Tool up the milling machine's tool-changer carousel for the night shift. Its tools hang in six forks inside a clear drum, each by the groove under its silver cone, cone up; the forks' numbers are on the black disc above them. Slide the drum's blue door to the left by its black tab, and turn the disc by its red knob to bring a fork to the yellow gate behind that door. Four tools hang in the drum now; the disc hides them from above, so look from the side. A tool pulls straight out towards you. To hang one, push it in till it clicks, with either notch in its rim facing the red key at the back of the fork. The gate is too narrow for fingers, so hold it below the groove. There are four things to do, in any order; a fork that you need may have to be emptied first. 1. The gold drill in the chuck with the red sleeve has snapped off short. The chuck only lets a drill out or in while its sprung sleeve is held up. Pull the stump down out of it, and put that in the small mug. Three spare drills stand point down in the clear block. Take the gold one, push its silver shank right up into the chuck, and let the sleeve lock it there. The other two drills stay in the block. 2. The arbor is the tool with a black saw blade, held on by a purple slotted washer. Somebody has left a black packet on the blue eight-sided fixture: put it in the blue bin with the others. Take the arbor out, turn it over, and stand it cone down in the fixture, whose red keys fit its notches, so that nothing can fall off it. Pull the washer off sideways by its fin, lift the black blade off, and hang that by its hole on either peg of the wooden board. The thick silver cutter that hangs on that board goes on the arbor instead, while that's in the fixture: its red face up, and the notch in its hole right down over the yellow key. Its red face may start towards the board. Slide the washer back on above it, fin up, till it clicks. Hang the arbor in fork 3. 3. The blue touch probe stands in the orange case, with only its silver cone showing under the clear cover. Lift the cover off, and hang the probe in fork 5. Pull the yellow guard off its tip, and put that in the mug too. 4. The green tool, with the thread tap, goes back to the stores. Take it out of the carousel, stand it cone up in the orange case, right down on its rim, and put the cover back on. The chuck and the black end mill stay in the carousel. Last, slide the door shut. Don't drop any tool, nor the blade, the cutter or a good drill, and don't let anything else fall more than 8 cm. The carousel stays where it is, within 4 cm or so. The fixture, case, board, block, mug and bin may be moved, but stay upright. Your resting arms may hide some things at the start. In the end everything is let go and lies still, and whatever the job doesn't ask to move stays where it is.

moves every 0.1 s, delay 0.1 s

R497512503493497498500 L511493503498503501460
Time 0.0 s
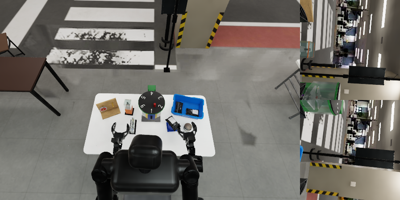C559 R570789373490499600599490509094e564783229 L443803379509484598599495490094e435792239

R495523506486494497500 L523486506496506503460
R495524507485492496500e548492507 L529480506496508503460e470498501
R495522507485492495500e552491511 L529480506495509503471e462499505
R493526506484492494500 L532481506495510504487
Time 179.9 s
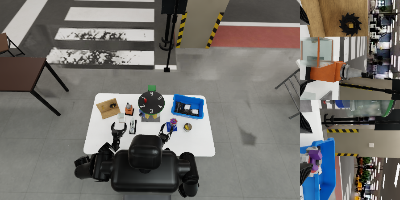C559 R544833380542507591591496458053e561799259 L431847395504517598600499496088e390786284

R509513507503510500500
R506516507502510500500
R505510504501506500500
R506507504501505500500e504502522
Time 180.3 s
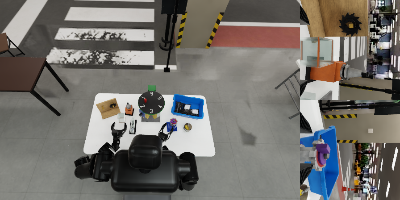C559 R546837382552504585585498448053e558801269 L431847395504517598600499496088e390786284

R508507503502506500500e506501525
R503505506502504499500
R502506504501504500500
R503506503501505500500
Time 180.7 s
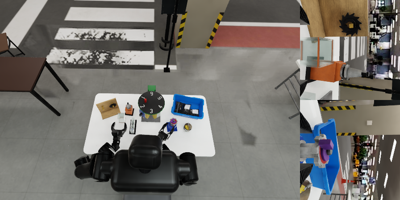C559 R549840383559502581581499441053e557801276 L431847395504517598600499496088e390786284

R505505503501505500500
R505505504501505500500e497499518
R504503503501503500500e502499514
R500501503
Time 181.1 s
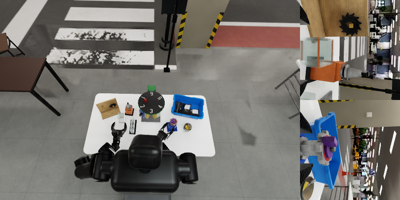C559 R550842384564501577577501436053e554801280 L431847395504517598600499496088e390786284

hold
hold
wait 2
R510500509 L500501509
R519499518500501500500 L501503519
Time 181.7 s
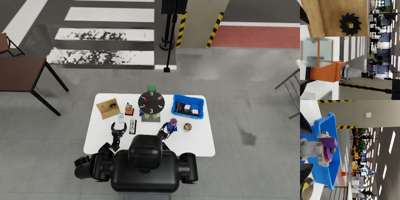C559 R552842386564501577577500436053e555801283 L432847398505517598600499495088e391787285

R520498518 L500504525
R513499514 L500505525
R508500508 L500505525
R505499505 L500504524
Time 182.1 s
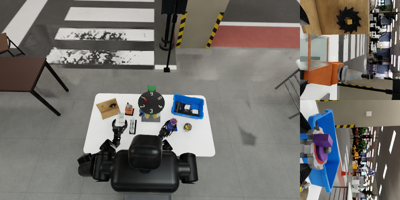C559 R557842391564501577577501436053e556801286 L432849407505517598600499495088e396789290

R503500502500501500465e506499507 L500503520
R502500501500501500465e506498507 L499503516
R499498502501499500472 L499503511
R500500500500499500487 L499502507
